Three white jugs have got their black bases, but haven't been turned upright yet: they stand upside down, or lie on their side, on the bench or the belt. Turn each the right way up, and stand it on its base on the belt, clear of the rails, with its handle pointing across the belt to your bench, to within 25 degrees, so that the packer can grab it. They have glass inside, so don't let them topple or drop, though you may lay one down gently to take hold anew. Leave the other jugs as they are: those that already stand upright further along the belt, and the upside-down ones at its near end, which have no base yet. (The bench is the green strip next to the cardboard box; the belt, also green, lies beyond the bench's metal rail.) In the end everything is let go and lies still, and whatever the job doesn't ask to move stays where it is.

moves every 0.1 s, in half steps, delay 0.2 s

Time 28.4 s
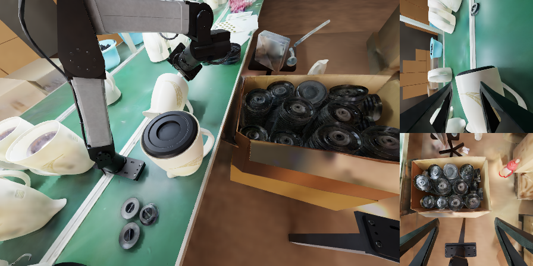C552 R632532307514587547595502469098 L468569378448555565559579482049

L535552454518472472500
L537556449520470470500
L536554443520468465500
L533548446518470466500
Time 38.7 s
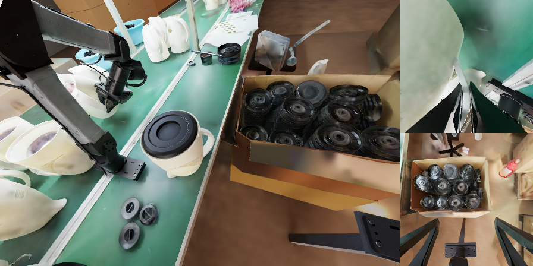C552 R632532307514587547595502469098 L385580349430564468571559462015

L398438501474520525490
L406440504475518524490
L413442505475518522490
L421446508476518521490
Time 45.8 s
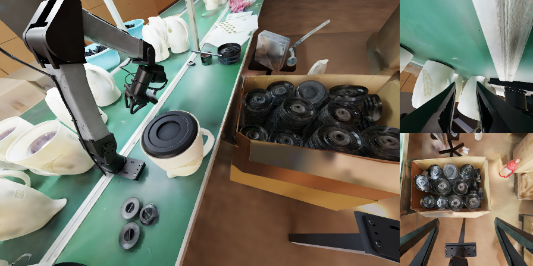C552 R632532307514587547595502469098 L408593360433570476557527423038

L582490503519504479500
L599490503520508476500
L579488505517504479500
L577484501516504478500
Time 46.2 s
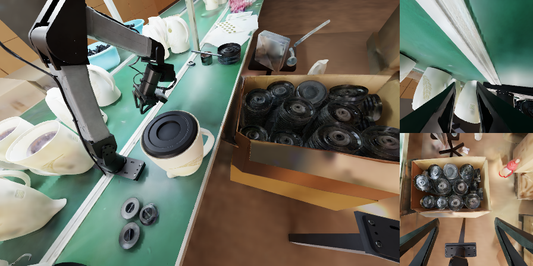C552 R632532307514587547595502469098 L419594359437575482555527421038

L582484499516504478500
L601482496517506475500
L580482498515504478500
L578482494514502477500
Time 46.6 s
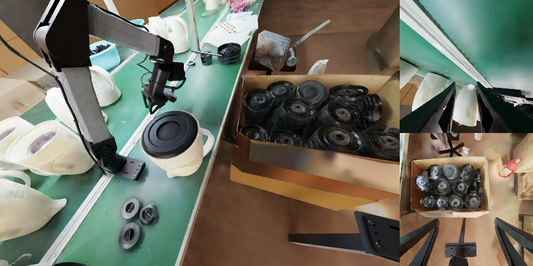C552 R632532307514587547595502469098 L431594358442580488554527420038

L583482490511502476500
L599480487512504473500
L578482490510502478500
L576484484508500479500
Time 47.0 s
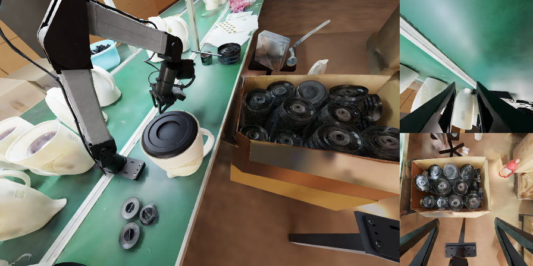C552 R632532307514587547595502469098 L442594356448585493553525419038

L582484482508500479500
L596484476507502475500
L574488481505502481500
L572490475501500482500
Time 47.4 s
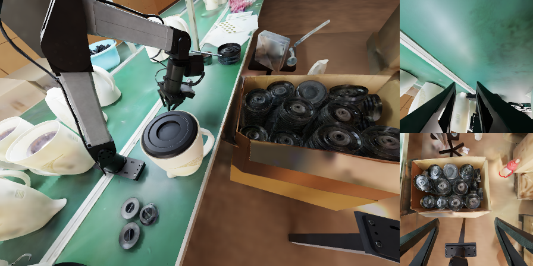C552 R632532307514587547595502469098 L453592353455589498553524419038

L578490473501500482500
L594488466500502480500
L570490472500500485500
L566488467498500486500
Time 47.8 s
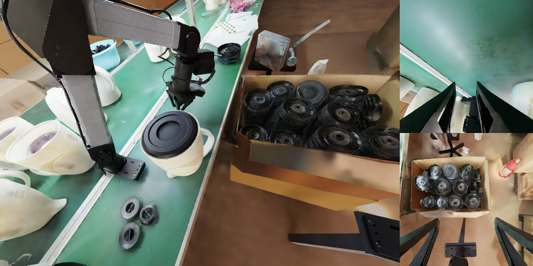C552 R632532307514587547595502469098 L464591350462593500553521418038

L571484463498500486500
L585482454497502484500
L565484463496500486500
L561484460494500487500
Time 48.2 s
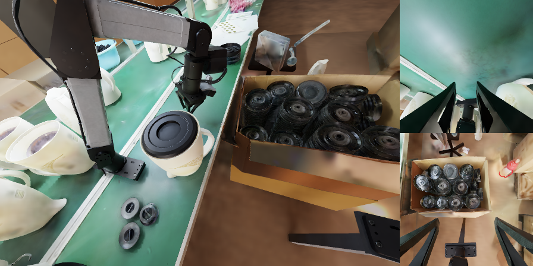C552 R632532307514587547595502469098 L475590345468595500553518417038

L563480455494500485500
L578476444493502483500
L561480454494502487500
L557482451493502488500
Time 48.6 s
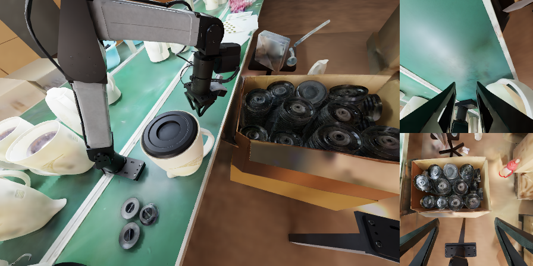C552 R632532307514587547595502469098 L485589338474596499553513416038

L556484447491502489500
L561482441491504489500
L552484445491504489500
L538496453491502493500
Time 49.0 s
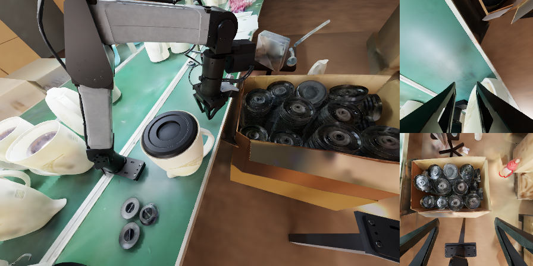C552 R632532307514587547595502469098 L493587331478598496552509415038

L526504460490502498500
L522510464489502500500
L519510468491502500500
L518504470493502499500
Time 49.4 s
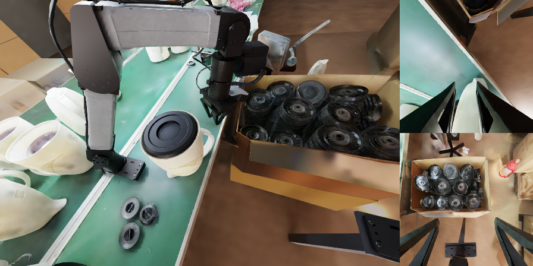C552 R632532307514587547595502469098 L497588326479597493551505414038

L517500473492502497500
L517500475492502497500
L517502475493502499500
L517502475495502498500
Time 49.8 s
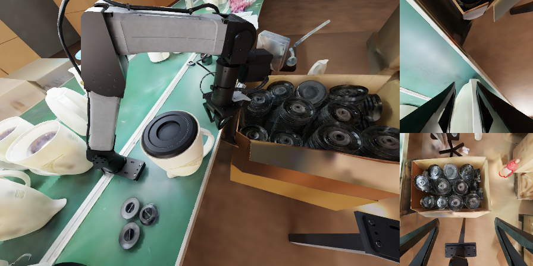C552 R632532307514587547595502469098 L498590323478597490551503414038

L515500478
L513494484
L510494489
L510494489
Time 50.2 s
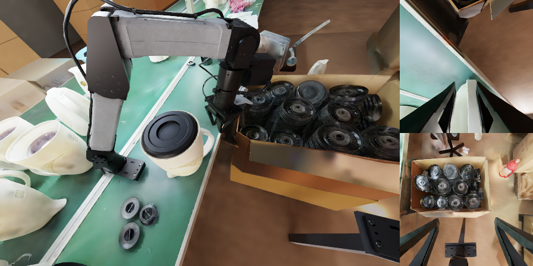C552 R632532307514587547595502469098 L499592321477597489550502414038

L510494489
L510494489
L510494489
L510494489
L509494492
L507494495
L504496498
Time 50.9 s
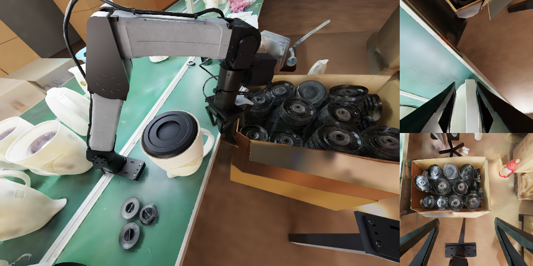C552 R632532307514587547595502469098 L500591320478597488550501413038

hold
hold
hold
hold
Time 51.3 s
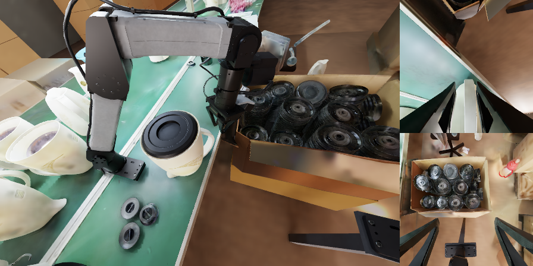C552 R632532307514587547595502469098 L500591320478597488550501413038

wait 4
L485510485495502509510
L470520472490502517510
L474520474491502515505
L466522473490502517500
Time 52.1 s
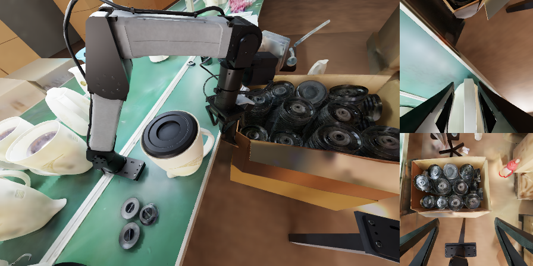C552 R632532307514587547595502469098 L499591318476596487550501413047

L458520474489502520500
L454522474490500522500
L459520476491500519500
L463516481492500517500
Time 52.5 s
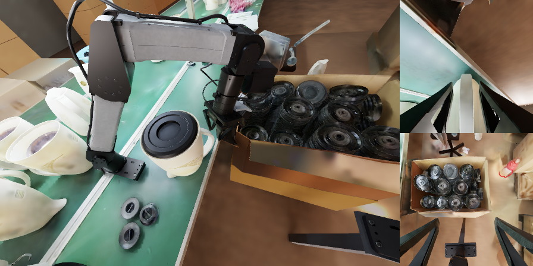C552 R632532307514587547595502469098 L495592315469593483549500413048

L467514484493500514500
L469512485493500514500
L469510485493500514500
L469510485493500514500
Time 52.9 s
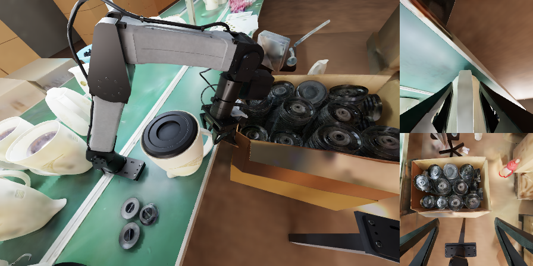C552 R632532307514587547595502469098 L492593312464591480549500413048

L470512487495500513500
L474512491496500511500
L480510494497500508500
L482508495497500508500
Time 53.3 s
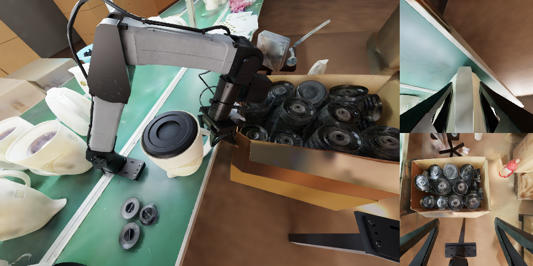C552 R632532307514587547595502469098 L490593311461589478549500413048

L483508496499500507500
L483508496499502507500
L483508496498502505500
L483508496498500505500
L484508498498500505500
L486506497
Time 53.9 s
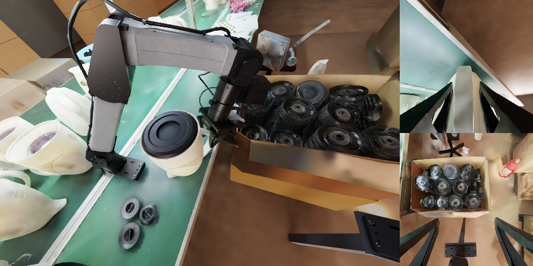C552 R632532307514587547595502469098 L489594310460589478549500413048

L488506498
L488506498
L487506499
L488506498
L487506499
L488506498
L487506499
L487506499
L487506499
L487506499
L488506498
L493504499
hold
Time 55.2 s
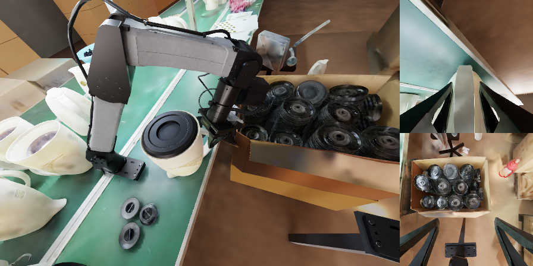C552 R632532307514587547595502469098 L488594310458588477549501413048

hold
hold
hold
hold
hold
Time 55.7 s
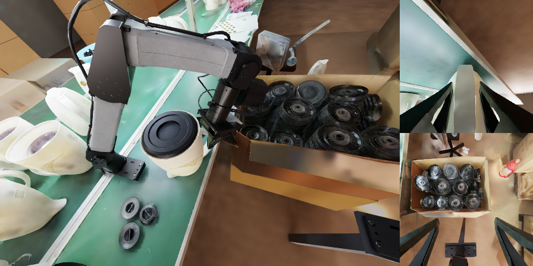C552 R632532307514587547595502469098 L487595310457588477549501413048

hold
hold
L501496502500502500495
L501496502500502500495
L501496502500500500494
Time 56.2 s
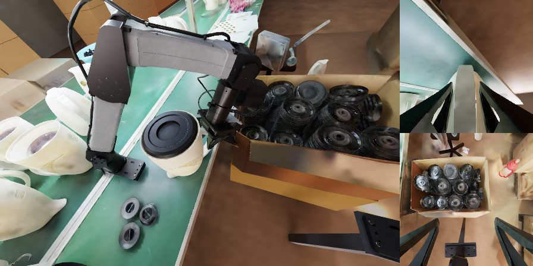C552 R632532307514587547595502469098 L487595310458588477549501413046

L501496502500500500494
L501496502500500500494
L501496502500500500494
L501496502500500500494
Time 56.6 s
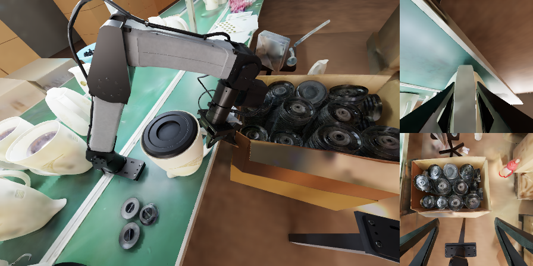C552 R632532307514587547595502469098 L487595310458588477549501413037

L501496502500500500494
L501496502500500500494
L500496500500500500494
L500498500500500500494
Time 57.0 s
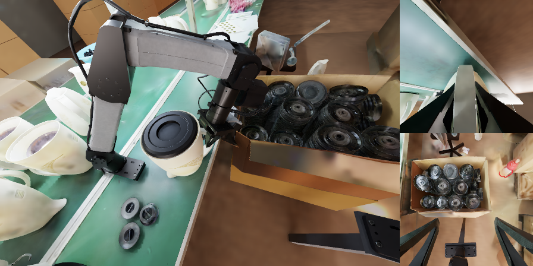C552 R632532307514587547595502469098 L487595310457588477549501413028

L503498501502500499494
L503498501502500499494
L503498501502500499495
L503498501500500500495
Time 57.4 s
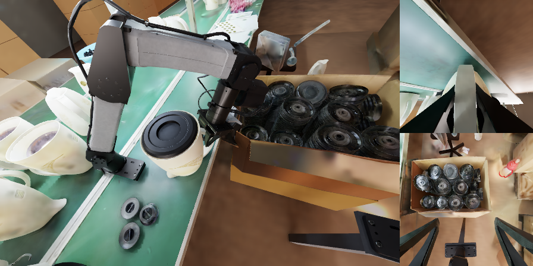C552 R632532307514587547595502469098 L487595310457587477549501413024

L503498501500500500507
hold
hold
hold
L499498507500494500500
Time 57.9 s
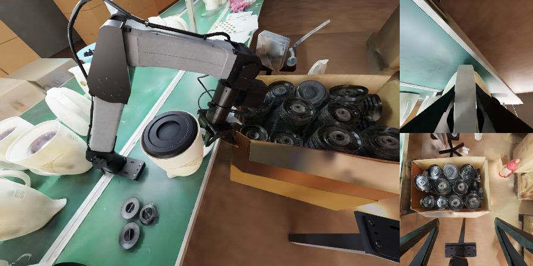C552 R632532307514587547595502469098 L487595310457587477549501413024

L494498511500486500500
L489498514498478501500
L482498519497470503500
L475496522496458506500
L467496523496454506500
L459494526497448508500
L457494525495446509500
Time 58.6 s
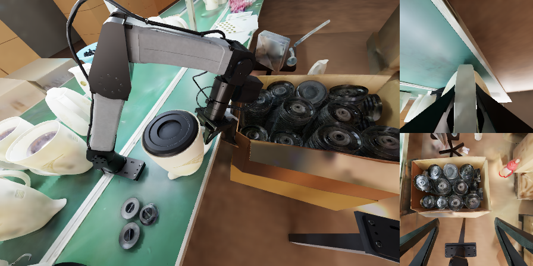C552 R632532307514587547595502469098 L486595312460586468562499422024

L455494522493444509500
L456494519492444508500
L454494515491446508500
L454494514491446508500
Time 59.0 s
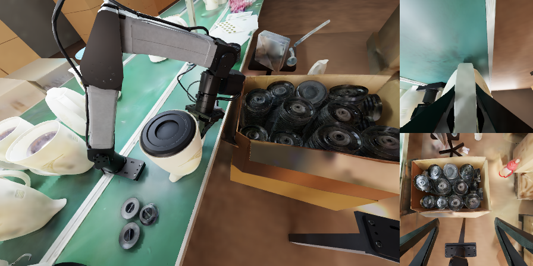C552 R632532307514587547595502469098 L480594316468583455581500441024

L454492509490446507500
L454492509490444507500
L454492505487444506500
L455490502487444506500
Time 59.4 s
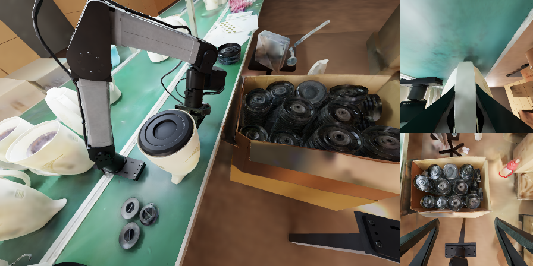C552 R632532307514587547595502469098 L474594319479580443594500465024

L456490499486444504500
L457490497486444504500
L458490494486444502500
L459490492485444500500
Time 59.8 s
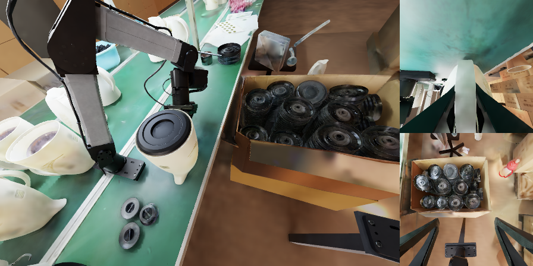C552 R632532307514587547595502469098 L467593320494575435600501491024

L460488489485444500500
L461488486484444498500
L462488484483444496500
L466486482482444495500
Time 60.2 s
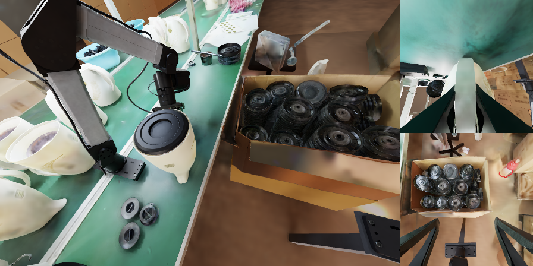C552 R632532307514587547595502469098 L461592320512571431598501518024

L480488485485458496500
L485488487487462495500
L490488487488464492500
L487488486490462491500
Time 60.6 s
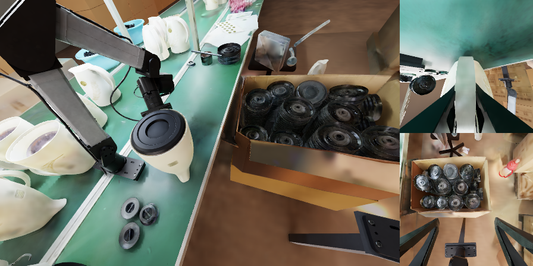C552 R632532307514587547595502469098 L456592318527567431593502538024

L493488488491468493500
L495488489491470493500
L495488489490470491500
L495488489492468491500
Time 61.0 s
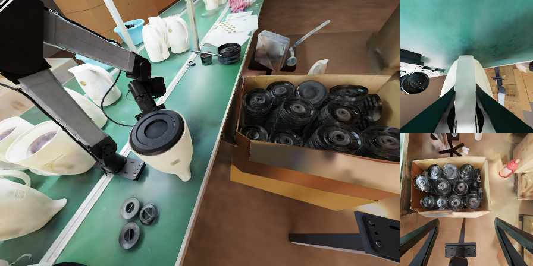C552 R632532307514587547595502469098 L453591317536565433587502549024

L495488489492470491500
L502488490492476491500
L506490493494482492500
L510490493496486491500
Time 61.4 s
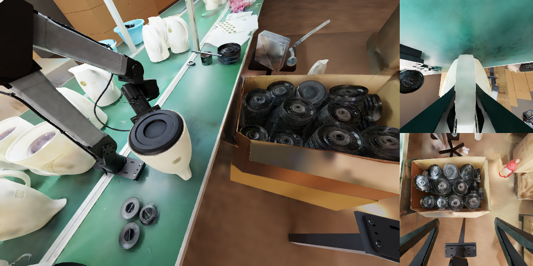C552 R632532307514587547595502469098 L451591316543563436582503558024

L509490496496488491500
L509490496494488492500
L509490496494488492500
L509492496495488493500
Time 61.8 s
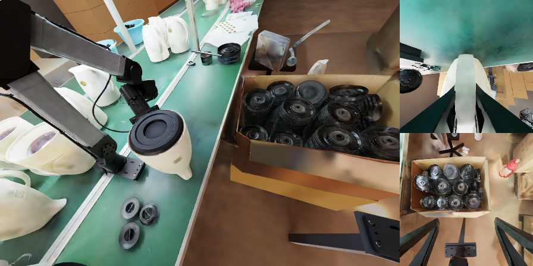C552 R632532307514587547595502469098 L451591316544563436581503559024

L509492496495488493500
L509492496495488493500
L509492496495488493500
L509492496497490493500
L509492496497490493500
L507492497497492493500
L507492495497492493500
L507492497498492494500
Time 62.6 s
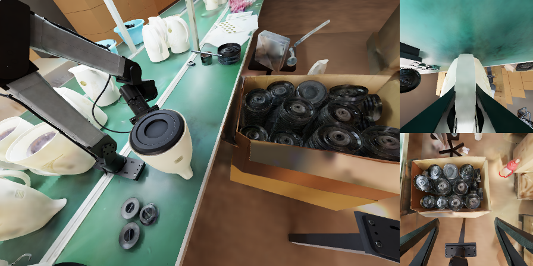C552 R632532307514587547595502469098 L451591316546562437580502560024

L505492496498492494500
L505492496498494494500
L505494496498494494500
L506494498498494494500
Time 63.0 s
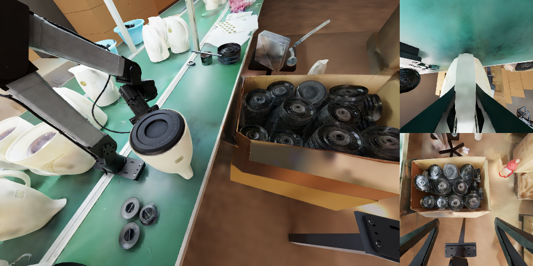C552 R632532307514587547595502469098 L451591316546562437580502560024

L505494496498494494500
L505494496498494494500
L506494498498494494500
L505494496498494494500
L505494496498494494500
L506494498498494494500
L511474495494492492505
L515454495493490488500
L525428491489488485500
L537410495491488480500
L547402493493490479500
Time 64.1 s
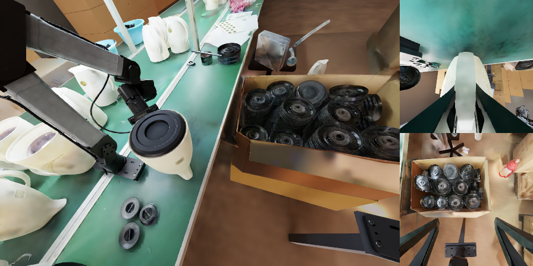C552 R632532307514587547595502469098 L451586314547560435579504561024

L554400489494492481500
L558400479492494482500
L561400476490492482500
L562404471489492485500
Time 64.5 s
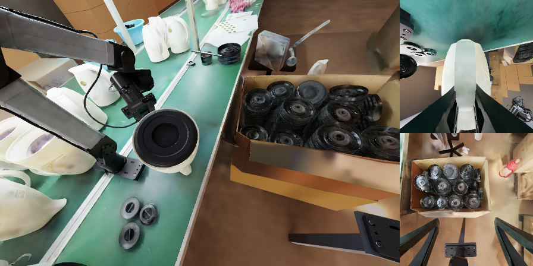C552 R632532307514587547595502469098 L457573313551556435578501562024

L561406469487492486500
L544428476488492488500
L529452485487492490500
L519468494491492493500
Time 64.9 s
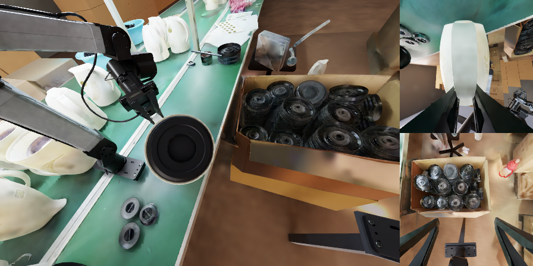C552 R632532307514587547595502469098 L464563309553553434578499562024

L515472495494496492500
L514476496496496491500
L514478496498498490500
L512478497498498490500
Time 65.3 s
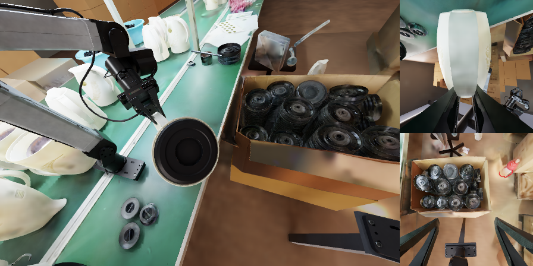C552 R632532307514587547595502469098 L465561308554552434577502564024

L512478497498498490500
L512480497498500490500
L512480497500500489500
L512480497500500489500
L512480497500500489500
L512480497500500489500
L512480497500500489500
L510480498499498492500
L508482499499498492500
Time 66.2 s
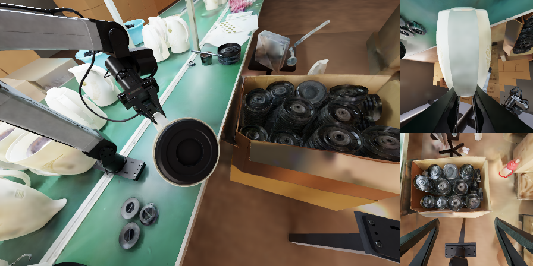C552 R632532307514587547595502469098 L465561308554551433577502564024

L506486499499498494500
L504492498
L504494498
L502494499
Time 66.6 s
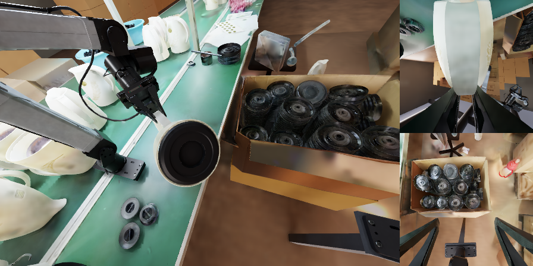C552 R632532307514587547595502469098 L466559308556549433577500564024

L502496499
hold
hold
L512482493498500496490
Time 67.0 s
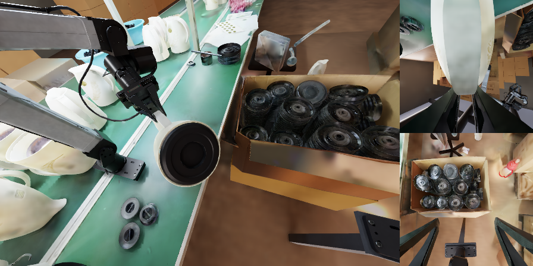C552 R632532307514587547595502469098 L466559308556549433576500564024

L522466486498500494490
L535446476494500492490
L544428470491498489490
L549416461486498489490
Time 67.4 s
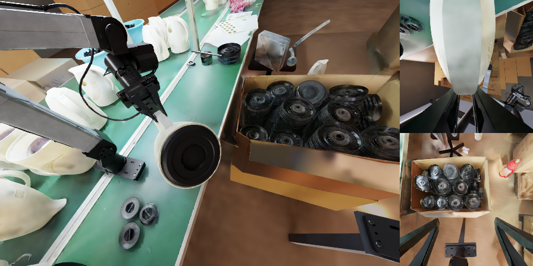C552 R632532307514587547595502469098 L468557306555550433578498562024

L553410455480498489490
L554410453481498491490
L552412449481498495490
L551424471488494498490
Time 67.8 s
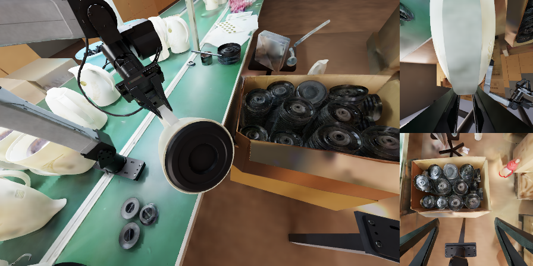C552 R632532307514587547595502469098 L476548301555549432580494560024

L552434495498490501490
L550458535513482501490
L549482564524478500490
L537500560520482502490
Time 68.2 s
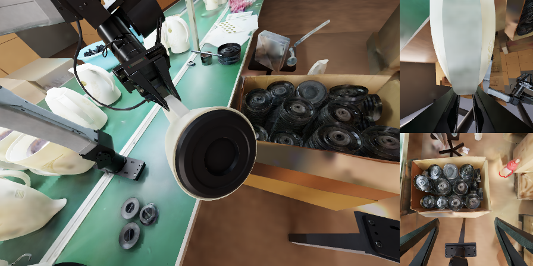C552 R632532307514587547595502469098 L484538298558549435578491562024

L530504570525482502490
L528502584530480500490
L525496583530480498490
L520498592534480498490
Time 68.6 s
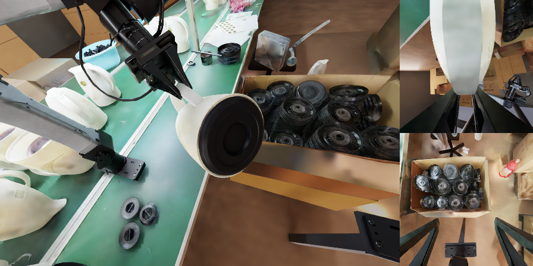C552 R632532307514587547595502469098 L489540307561559447573486567024

L518500597537482499490
L517498593536484497490
L511498600537484499490
L506498604540482502490
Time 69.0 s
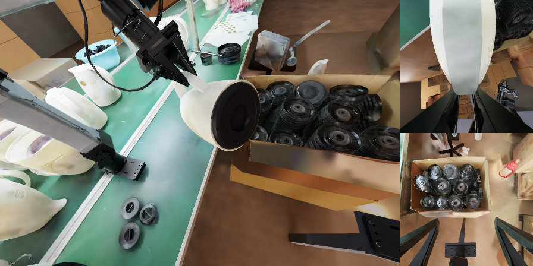C552 R632532307514587547595502469098 L491542319563567461567478571024

L504494601539484500490
L497496604541482504490
L492494608542482506490
L492492606542482506490
